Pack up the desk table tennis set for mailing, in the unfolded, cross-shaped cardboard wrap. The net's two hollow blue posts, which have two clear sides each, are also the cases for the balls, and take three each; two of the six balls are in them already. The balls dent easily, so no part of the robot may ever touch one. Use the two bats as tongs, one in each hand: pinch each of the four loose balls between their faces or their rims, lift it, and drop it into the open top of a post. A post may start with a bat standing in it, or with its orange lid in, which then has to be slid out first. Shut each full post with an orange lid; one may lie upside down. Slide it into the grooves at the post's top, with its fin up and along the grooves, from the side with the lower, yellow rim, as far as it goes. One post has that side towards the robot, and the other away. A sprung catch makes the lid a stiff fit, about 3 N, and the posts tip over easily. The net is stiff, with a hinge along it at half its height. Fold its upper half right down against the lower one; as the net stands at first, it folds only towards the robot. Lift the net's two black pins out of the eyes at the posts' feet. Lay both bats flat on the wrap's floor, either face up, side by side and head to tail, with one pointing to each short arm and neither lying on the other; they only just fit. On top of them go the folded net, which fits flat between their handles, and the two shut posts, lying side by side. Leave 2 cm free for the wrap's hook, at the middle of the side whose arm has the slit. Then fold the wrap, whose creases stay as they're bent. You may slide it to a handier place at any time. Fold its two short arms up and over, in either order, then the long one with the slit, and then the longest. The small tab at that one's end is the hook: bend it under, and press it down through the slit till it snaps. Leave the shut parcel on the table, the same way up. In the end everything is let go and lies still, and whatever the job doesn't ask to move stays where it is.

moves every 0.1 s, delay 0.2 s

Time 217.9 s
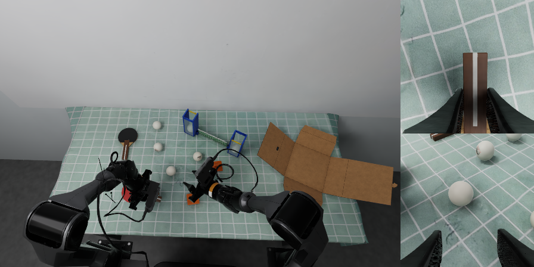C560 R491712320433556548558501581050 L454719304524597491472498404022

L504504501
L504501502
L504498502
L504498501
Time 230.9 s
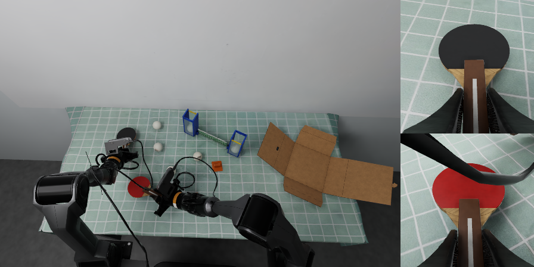C560 R457717307424558529544514589021 L422718356495562578598490514022

R509475517483520507490 L507483496496486484490
R508475517484520508490 L508483496496486484490
R507474517484520509490 L509484495496486484490
R507474516483520509490 L510483495497486484490
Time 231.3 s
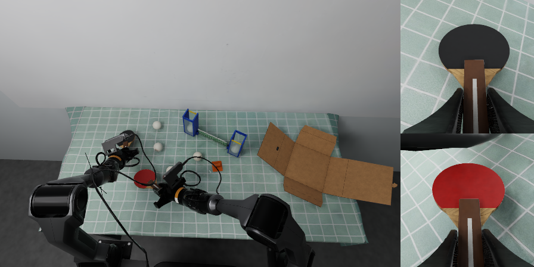C560 R461713311428560534561531573021 L424715352493569572592476531022

R507474515483519509490 L510483494497486483490
R507475515483519509490 L511483494497487483490
R507475515483519509490 L513483493496488483490
R508475514483518509490 L514483492496488483490
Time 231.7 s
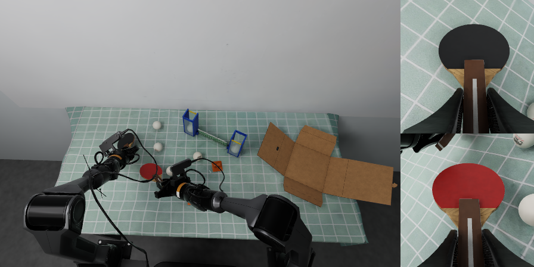C560 R464708315432562538572547551021 L427712349494574567581464547022

R508475513483518509490 L516483492496488482490
R508475512483518510490 L517483491497488482490
R509475511483518510490 L520483491497489482490
R509476511482518510490 L521483490497489481490
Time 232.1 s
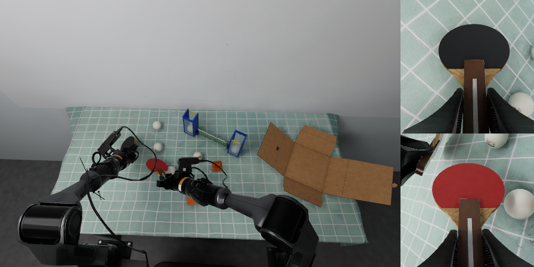C560 R468704318435565540576560526021 L431709345499579561566455560022

R509476511482517510490 L522484489497490481490
R509477510482517510490 L523484488497490481490
R509477509482517510490 L525485487496490481490
R509478508482517510490 L525486485495490481490
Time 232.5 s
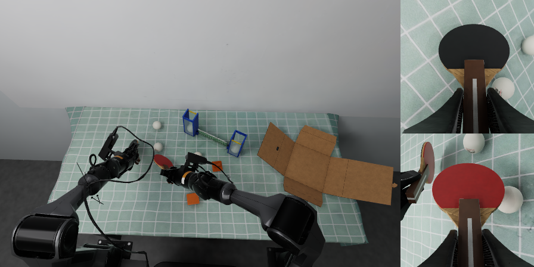C560 R472700321438568539573568498021 L438705341507582558548447570022

R509479508483516509490 L525488483495490481490
R508480507483516509490 L525488482495491481490
R508481506482516510490 L525488482495491481490
R507483506482516510490 L525487483494491481490
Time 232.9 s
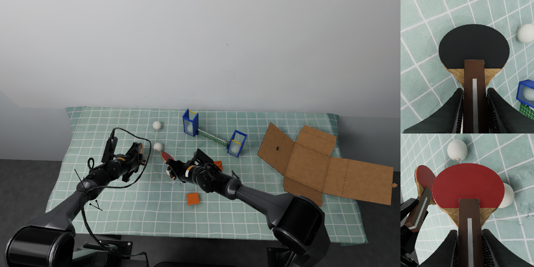C560 R476697324440570538565571471021 L445701337516582555529443577022

R506484505481516510490 L524487483494491481490
R505485504481516510490 L524486483494492480490
R504485503482516510490 L524485483494492480490
R503486503483515509490 L523485484494493481490
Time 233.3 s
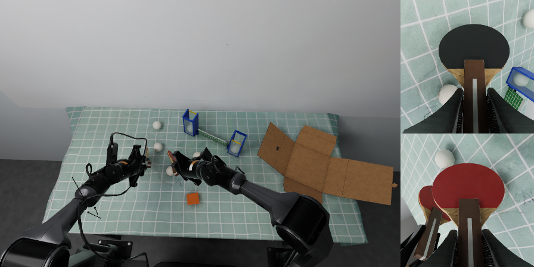C560 R479695325440573534551567447021 L452698332526581552509444583022

R501487503487511508490 L517488488495495486490
R500487502489509507490 L515489490496496488490
R499488502490507507490 L513490491496498490490
R499488501491507506490 L513490491496498490490
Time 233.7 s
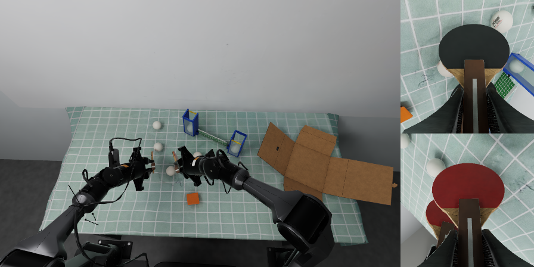C560 R481694326441574531537559429021 L458695328536579550492449586022

R499489501492506506490 L512491491497498491490
R498490501494505505490 L510491493498499493490
R498490501495504504490 L509492494498499493490
R498489501494505504490 L509492493498499493490
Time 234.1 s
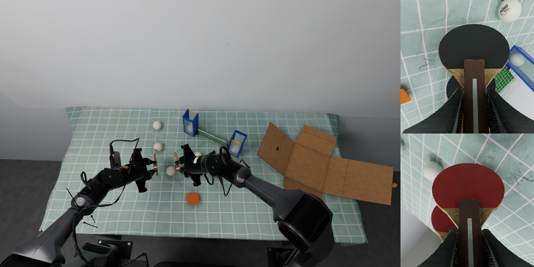C560 R482694326440575528529554421021 L461693326541577548485453587022

R498490501493505505490 L509491493498499493490
R498490502494505505490 L508492493498499494490
R497491501496503504490 L506494495498500496490
R496491501498501503490 L505495496499501497490
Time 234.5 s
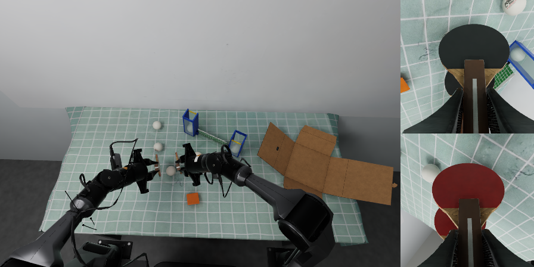C560 R482693326439575527524549416021 L462691324545576548480456588022

R497492501 L504496497
R497492501 L503496497
R497493501 L503496497
R497494500 L503496497
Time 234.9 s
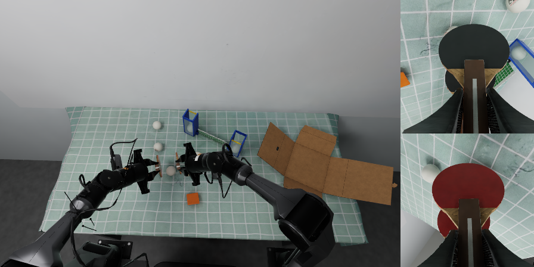C560 R482692326439574526521548415021 L463691324546575547479458588022

R498496500 L502497498
R499497500 L501498500
hold
hold
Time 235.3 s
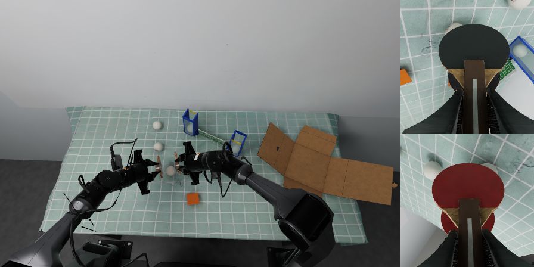C560 R481691326438574526521548415021 L464690323547575547479458588022

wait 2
R500509500 L500509501
R500518500 L500517501
R501523501 L499523501
R501526502 L497524501
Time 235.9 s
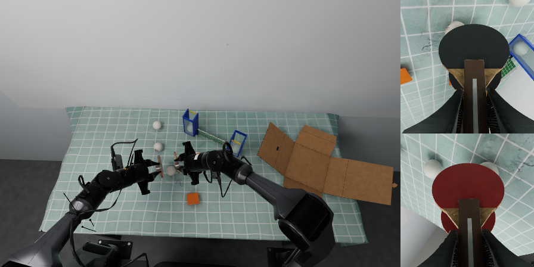C560 R481691326437573526521548415021 L464690323548574547480457588022

R501521502 L497518501
R499517501 L499514502
R497514500 L501513502
R496515499 L503514501
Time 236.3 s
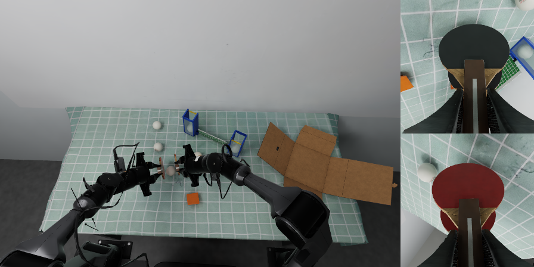C560 R481696326436573526521549415021 L465695323549573547480457588022

R496516499 L504514500
R494513497 L505511500
R493511496 L506509500
R493508497 L504507500
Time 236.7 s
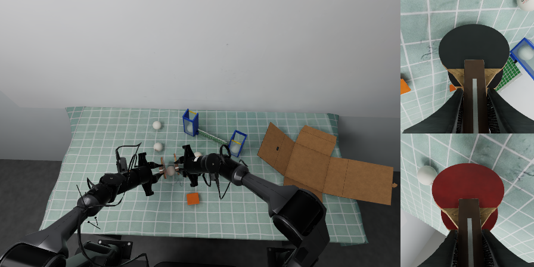C560 R480698327436572527520549415021 L466697324549573548479456588022

R495507498 L503506500
R496506498 L502505499
R497505498 L502504499
R497505498 L502504499
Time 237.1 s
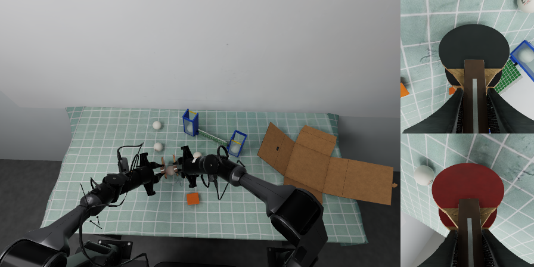C560 R479699327437573527520548415021 L466699325547574549479456587022

R497505498 L502504499
R497505498 L502503499
R498503498 L502502499
R498502498
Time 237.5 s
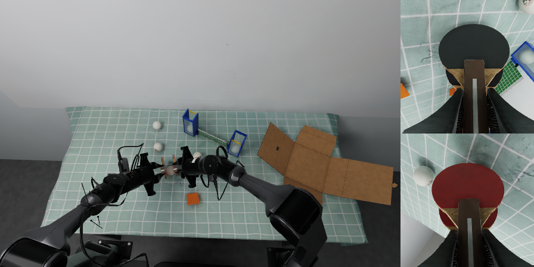C560 R479700327437573527520549415021 L466699325546574548479456587022

R499501498
hold
R499500498
hold
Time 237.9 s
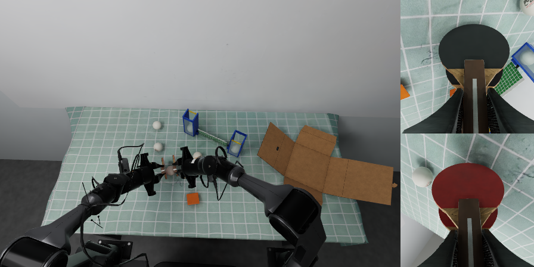C560 R478701327438573527521549415021 L466700325546575548479457588022

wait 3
R500494499 L501494499
R501488499 L500488499
R501477499 L500476499
R501466500 L500465500
R501451501 L500452501
R502441501 L499445501
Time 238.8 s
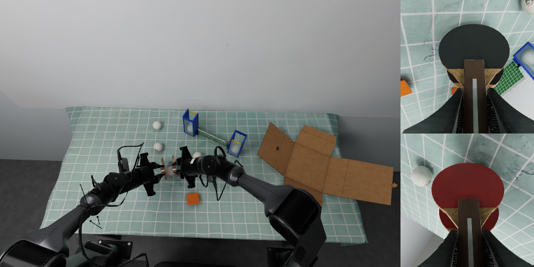C560 R478699326438574526521547414021 L467697324546576546479458589022

R504437501500501501490 L501440502
R506436501 L502439503
R517441505501504502490 L513444508501500499490
R527446510501506503490 L523449512502502498490
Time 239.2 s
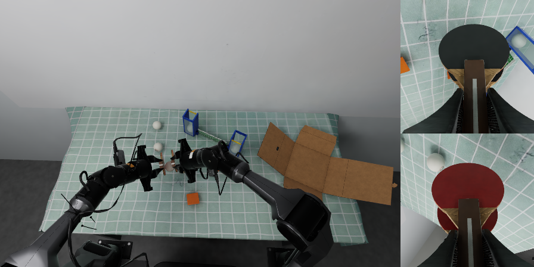C560 R479684326439576525523546414021 L468682324547576545482459589022

R535456514502508503490 L531458517503504498490
R538464516502509502490 L534466520502504498490
R531473514502507502490 L528476517502503498490
R532476515502507502490 L530479518503503498490
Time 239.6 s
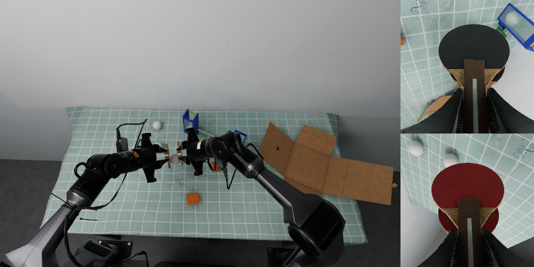C560 R486670328441576527518546413022 L475668326549577541487460591022

R536478516502507503490 L533481520503503498490
R532480514502507503490 L529482519503503498490
R534482513502507503490 L530483520504503498490
R536485513502507502490 L533484521504504498490
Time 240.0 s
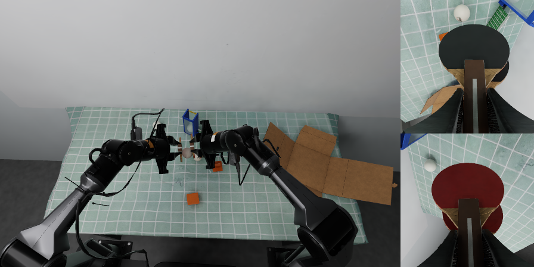C560 R497665332443576532512546412022 L486664330552577537493461592022

R532487512502506502490 L530486520504503498490
R534488512502506502490 L532487521504503498490
R537489513501507502490 L534488521503504498490
R533490511501506502490 L530488519503504498490
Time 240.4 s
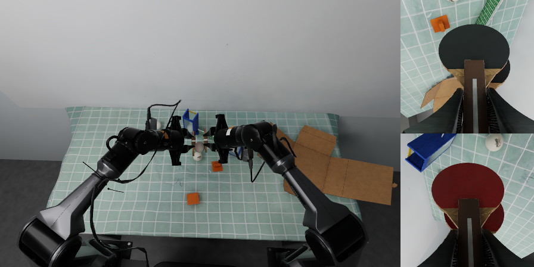C560 R507662336446576536505546412022 L496662334554577534499461592022

R534491512502506502490 L532489520503504498490
R537492513502507502490 L535490521504504498490
R533493511502506502490 L531490519504503498490
R534494512502506502490 L532491519504504498490
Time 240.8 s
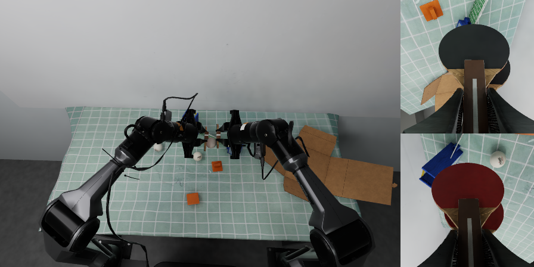C560 R518661340448576540499546411022 L507661339556577530505461592022

R536495512502506502490 L534492520503504498490
R532495511502506502490 L531492518503504497490
R530498509502505502490 L528494516503503497490
R526499508502505502490 L525495515503503497490
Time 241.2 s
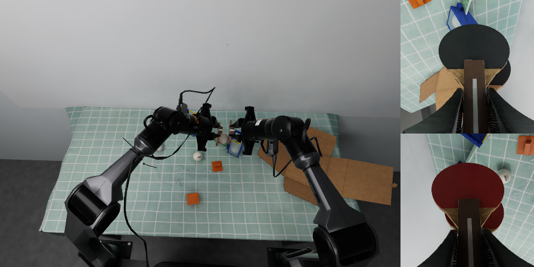C560 R529662344451576543493546412022 L518662344557578526511461591022

R524499507502504501490 L523495514503502497490
R521499506502504501490 L520494513503501497490
R518498505502503501490 L516493511503501497490
R512497503502503502490 L511491509504500497490
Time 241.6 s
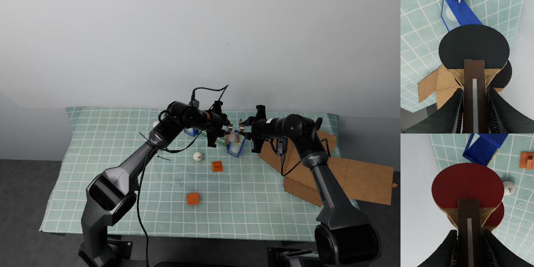C560 R537663347453575546489546412022 L526664347558578523516461591022

R510498503502502502490 L508491508504499497490
R509499503501502502490 L508492508504499496490
R510499504502502501490 L509492509504499496490
R510500504502503501490 L509493510504499496490
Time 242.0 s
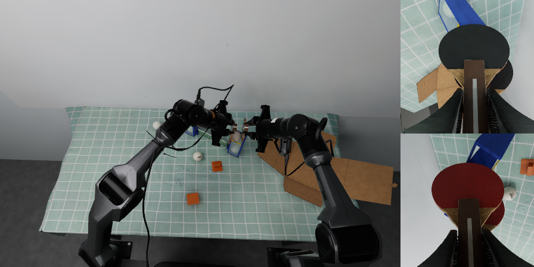C560 R540664347454575547487546412022 L529665348559578521518462591022

R511502504502503501490 L510493510503499496490
R510501504502503501490 L509492509503499496490
R508499503 L506489507503499496490
R506498503 L504488505504499496490
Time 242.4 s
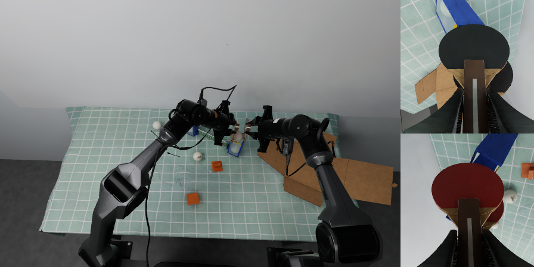C560 R542665348454575547486546413022 L532667350559578521519462590022

R505497502 L503487505504499496490
R505497502 L503487505504499496490
R505496502 L503487505503498496490
R505496502 L503487505503499496490
R503496502 L502489504503499497490
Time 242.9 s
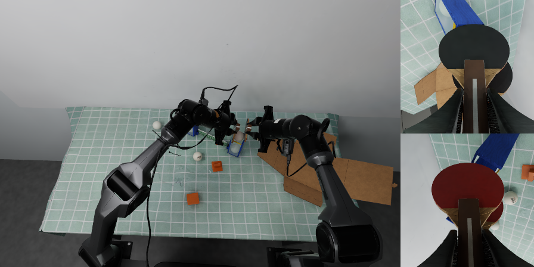C560 R543665348455575548486547413022 L532668350559578521519462590022

R502497501 L501492503502499498490
R500498499 L500496502
R499498499 L500497501
L499498500
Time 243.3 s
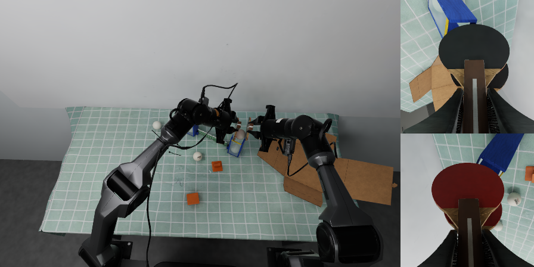C560 R544665349455574549484548414022 L533666351561576523518459590022

L499498500
hold
hold
hold
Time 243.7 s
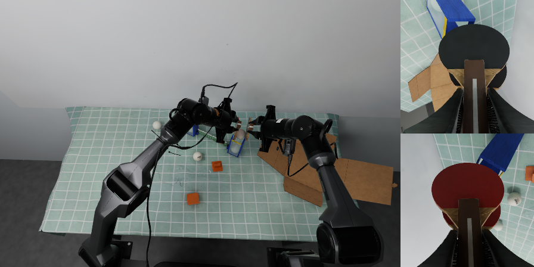C560 R544665349455574550484548414022 L533665351561576523518459589022

hold
R499504501 L500505502
R500507502 L500508503
R500509503 L500510504
R500510503 L500511503
R501508502 L499509502
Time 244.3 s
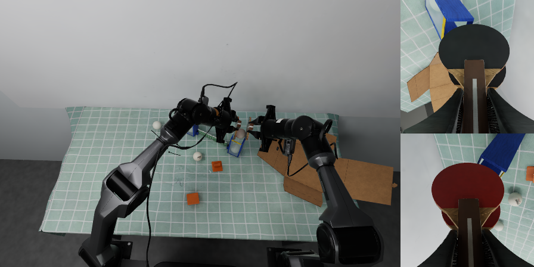C560 R544665349455574550484549414022 L533665352561575524517458589022

R503507501 L498507501
R506507501 L495506501
R509507500 L492506501
R509507500 L492506501
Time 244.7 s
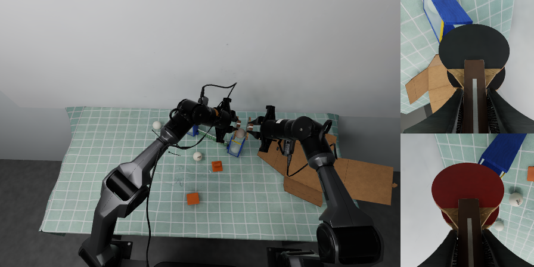C560 R544665349454573551484549414022 L533666352561575524517458589022

R507508499 L493506501
R507507499 L494506502
R506507499 L494507502
R506507499 L494507501
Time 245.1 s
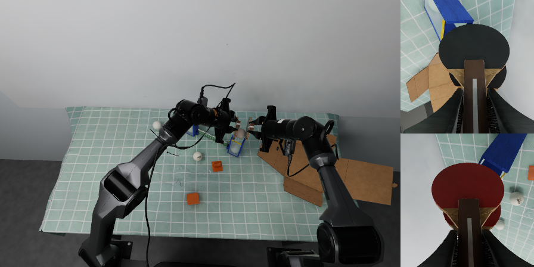C560 R545665350453572551483549414022 L533666352562574524517458589022

R506507499 L495507501
R505506500 L495506502
R504505500 L495505502
R503504500 L496504502
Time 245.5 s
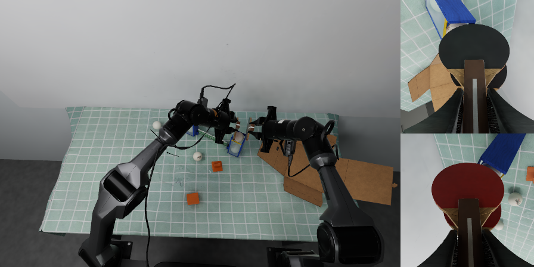C560 R545666349453573550484549414022 L533666352562575523517458589022

R502504500 L497503501
R502503501 L498501501
R501502501 L499501500
hold
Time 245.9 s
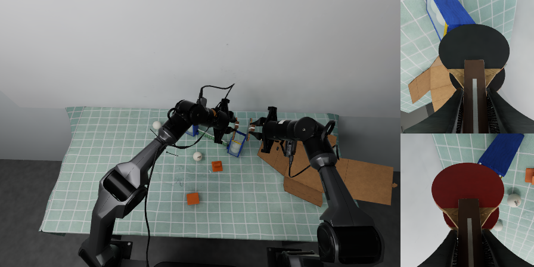C560 R546666349454573550484548414022 L532667352562575523517458589022

hold
hold
hold
hold
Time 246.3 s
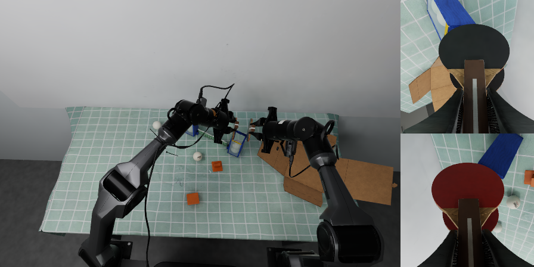C560 R546667349454574549484548414022 L532667352562575523517459589022

hold
R488490497500499502490 L489493499501500499490
R477481495501498503490 L477485498502501498490
R465482492501497505490 L466493496503501498490
R458487489502497505490 L463502495503501497490
R459491488502498505490 L466510495502500496490
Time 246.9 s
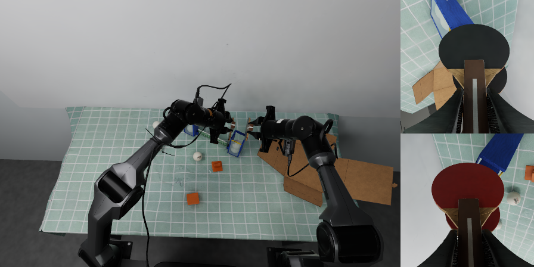C560 R543665349453573549485548413022 L527666351561576523519458589022

R461500491502499504490 L468518495502499496490
R464510493501499503490 L469521495502499497490
R467516494 L471522496502498497490
R470524495500500501490 L471522495502497498490
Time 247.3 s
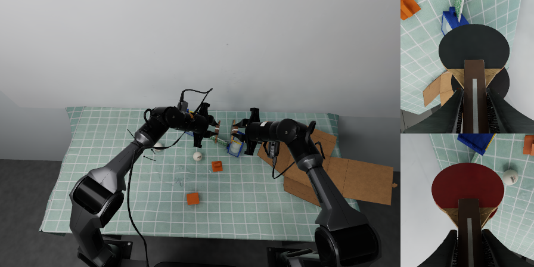C560 R529665346448571546486547413022 L514670349563574523518457588022

R472531496498501500490 L469522494503496498490
R475533497498501499490 L470521494503496499490
R476532497498501499490 L471521493503496499490
R479529497 L475520493502496499490
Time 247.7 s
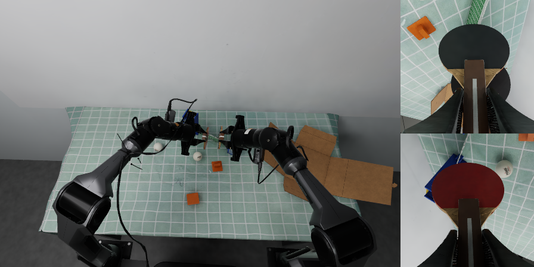C560 R519673343447572545488545412022 L504678347564573525516456588022

R482524498500501499490 L478518494502496499490
R485520498 L482515495502497499490
R488514499500501500490 L487510497502497500490
R490512499 L490508498
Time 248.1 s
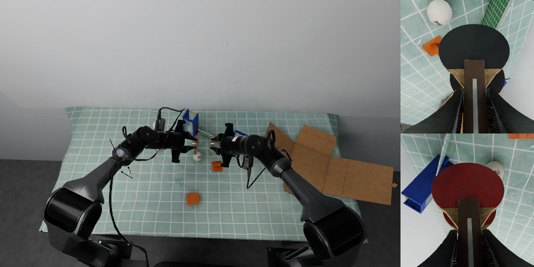C560 R513682342448574543489544411022 L496685344563572528514454588022

R492510500 L492507498
R493509499 L492507498500497499490
R493508499500501500490 L493507498
R493507499 L493506498
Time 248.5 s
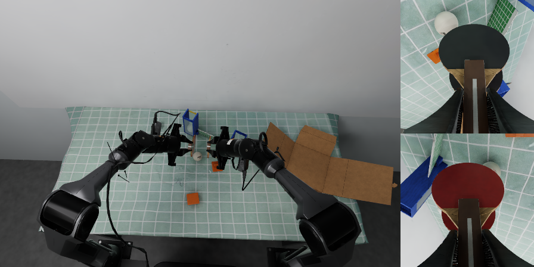C560 R510687341448574542489543411022 L492688343562572530513453587022

R493507499 L493506498
R494507499 L493506498500498500490
R496505499 L496504498
R497503500 L498502499
